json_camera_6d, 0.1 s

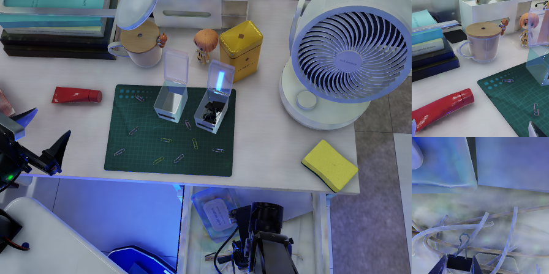R 108 275 807, 1 33 94, 97 -23 7, 18. L -315 -23 685, 52 -70 49, 85 49 -20, 88. Camera 735, -5 -34 -94
{"right": {"position": [0.108, 0.275, 0.807], "rotation": [-0.240, -0.916, 0.322, 0.971, -0.231, 0.066], "gripper": 0.018}, "left": {"position": [-0.315, -0.023, 0.685], "rotation": [0.099, -0.515, -0.851, 0.849, 0.490, -0.197], "gripper": 0.088}}

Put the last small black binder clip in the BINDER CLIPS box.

{"right": {"position": [0.101, 0.254, 0.748], "rotation": [-0.198, -0.938, 0.284, 0.980, -0.190, 0.056], "gripper": 0.000}, "left": {"position": [-0.315, -0.023, 0.685], "rotation": [0.099, -0.514, -0.852, 0.849, 0.490, -0.197], "gripper": 0.088}}
